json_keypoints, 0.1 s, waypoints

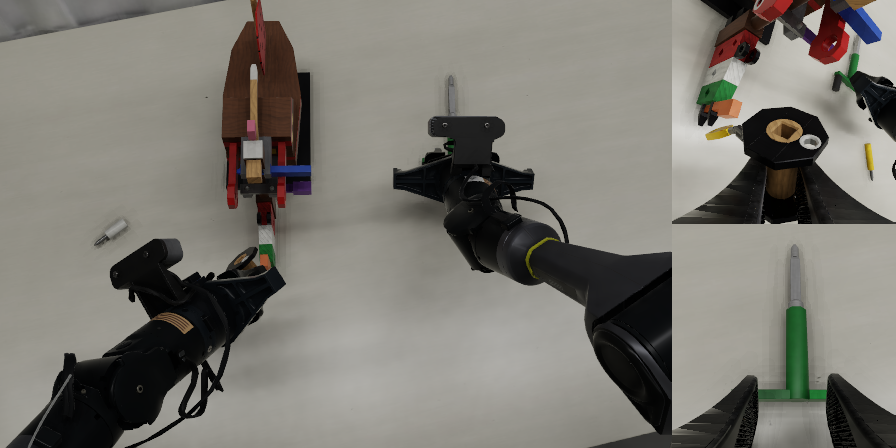R 444 -184 43, 69 -11 -72, -15 -99 2, 36. L 284 78 159, 53 -48 -70, 12 -77 63, 17. Camera 76 18 904, 33 -4 -94, -13 -99 0
{"right": {"points": [361.8, -170.6, 128.7, 448.6, -156.6, 42.3, 440.2, -212.0, 43.1]}, "left": {"points": [221.1, 135.6, 242.4, 286.7, 63.4, 170.2, 282.3, 91.6, 147.2]}}

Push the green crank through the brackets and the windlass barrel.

{"right": {"points": [363.2, -172.2, 127.6, 451.2, -160.0, 42.4, 442.8, -214.0, 43.5]}, "left": {"points": [220.5, 136.0, 242.7, 297.4, 72.1, 175.5, 291.4, 85.4, 159.5]}}
